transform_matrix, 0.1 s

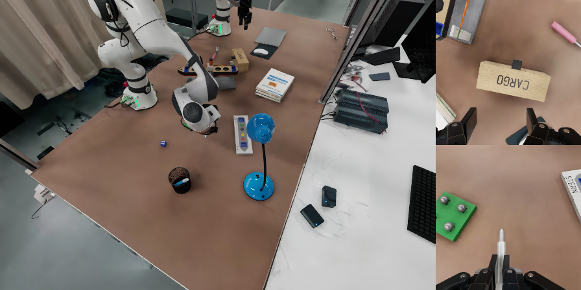R 488 -604 65, -17 46 -87, 94 34 0, 11. L 357 109 282, 0 0 -100, -77 64 0, 64. Camera 856 -1152 849, -28 52 -81, 88 47 -1
right matrix: -0.296 0.941 -0.166 0.488 0.818 0.340 0.464 -0.604 0.493 0.002 -0.870 0.065; gripper: 0.011
left matrix: -0.636 -0.772 0.000 0.357 -0.772 0.636 0.004 0.109 -0.003 0.003 -1.000 0.282; gripper: 0.064

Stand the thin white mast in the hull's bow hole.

right matrix: -0.292 0.941 -0.172 0.490 0.817 0.339 0.466 -0.604 0.497 -0.004 -0.868 0.066; gripper: 0.000
left matrix: -0.636 -0.772 -0.001 0.357 -0.772 0.636 0.004 0.108 -0.003 0.003 -1.000 0.281; gripper: 0.063
